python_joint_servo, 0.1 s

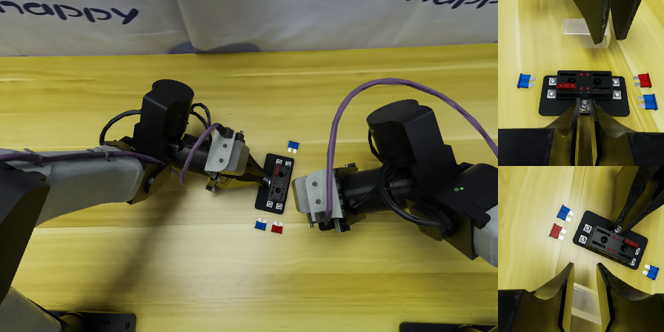R joints 31 87 42 -15 -47 -60, 215 -58 56, -8 80 -59, 97 20 13, 24. L joints -27 114 44 29 70 39, 257 9 23, -20 -95 -22, -98 20 1, 10. Camera 138 16 605, 23 3 -97, 3 -100 -2
right.servo_j([0.545, 1.514, 0.732, -0.255, -0.818, -1.055])
right.gripper.move(0.024)
left.servo_j([-0.466, 1.995, 0.767, 0.510, 1.225, 0.681])
left.gripper.move(0.010)

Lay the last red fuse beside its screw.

right.servo_j([0.483, 1.514, 0.606, 0.239, -0.935, -0.696])
right.gripper.move(0.023)
left.servo_j([-0.463, 2.003, 0.754, 0.494, 1.184, 0.674])
left.gripper.move(0.000)
